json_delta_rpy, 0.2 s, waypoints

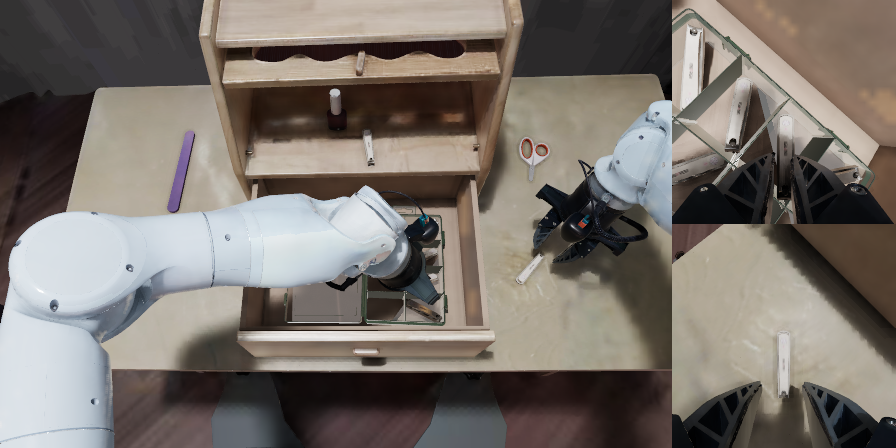R 452 -327 63, -26 23 -94, 67 74 0, 30. L 390 -101 59, 2 -38 -92, -76 -61 24, 13. Camera 150 -9 867, 39 5 -92, 2 -100 -5

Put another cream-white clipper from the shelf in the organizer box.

{"left": {"position": {"x": 5.9, "y": -0.8, "z": -2.1}, "rotation": {"roll": 0.0, "pitch": -0.2, "yaw": 0.2}, "grip": 0.00}}
